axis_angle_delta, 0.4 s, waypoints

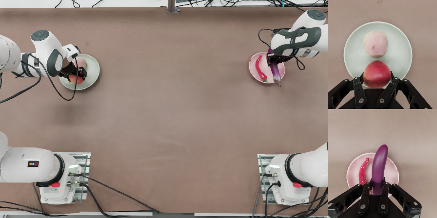R 547 -549 56, 1 0 -100, 3 -100 0, 34. L 473 516 43, 0 0 -100, -2 -100 0, 78. Camera -44 29 1042, 32 1 -95, 0 -100 -1

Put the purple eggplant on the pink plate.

right position: -0.2 0.0 0.1; rotation: 0.11 0.79 -0.61 0.3; gripper: 0.0
left position: 0.0 0.0 0.0; rotation: -0.01 0.41 0.91 0.1; gripper: 3.8
